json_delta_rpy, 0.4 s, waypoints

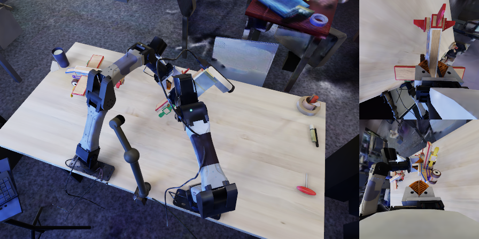R 301 -61 307, 70 37 -62, -7 -82 -57, 0. L 461 1 160, 14 -62 -77, 51 -62 59, 31. Camera -246 -248 1037, 51 17 -85, 32 -95 0

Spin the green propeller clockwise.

{"right": {"position": {"x": -24.6, "y": 24.8, "z": -18.4}, "rotation": {"roll": 2.0, "pitch": -0.4, "yaw": -15.7}}, "left": {"position": {"x": -2.1, "y": 4.5, "z": -9.9}, "rotation": {"roll": 1.7, "pitch": 1.3, "yaw": 0.6}, "grip": 0.00}}
